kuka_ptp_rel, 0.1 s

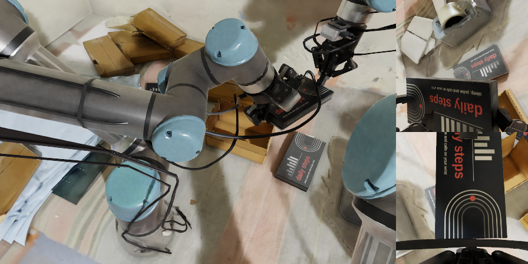R joints 118 -51 46 -79 -86 39, 569 174 248, -13 2 -99, 19 98 0, 1. L joints 39 -129 142 -134 -66 -123, 393 203 248, 61 -12 -78, -77 14 -63, 88. Camera -117 -1 702, 49 47 -73, 69 -72 0

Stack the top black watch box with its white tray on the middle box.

R: PTP_REL {A1 0.11, A2 0.57, A3 -1.00, A4 0.57, A5 -0.21, A6 -1.51}
R: GRIP(0.0)
L: PTP_REL {A1 -1.21, A2 0.79, A3 -0.59, A4 1.26, A5 1.40, A6 -3.07}
L: GRIP(87.2)
